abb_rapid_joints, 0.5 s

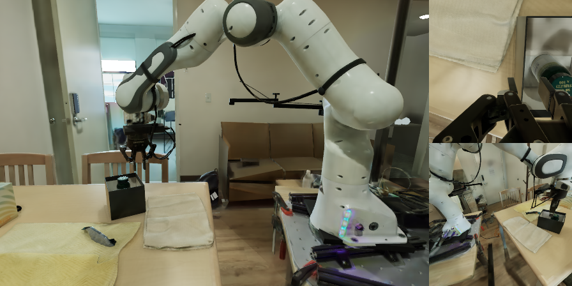R joints -1 39 -16 -93 13 130 30, 668 -169 156, 0 0 -100, 77 63 0, 31. Camera 256 616 443, 15 -96 -22, -99 -15 1
MoveAbsJ [-0.9,39.1,-15.7,-93.2,13.0,130.4,30.2], vmax, fine, tool0;
g_MoveTo 31.5;

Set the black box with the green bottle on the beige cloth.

MoveAbsJ [-1.9,45.4,-14.2,-91.7,14.4,135.1,29.8], vmax, fine, tool0;
g_MoveTo 32.3;
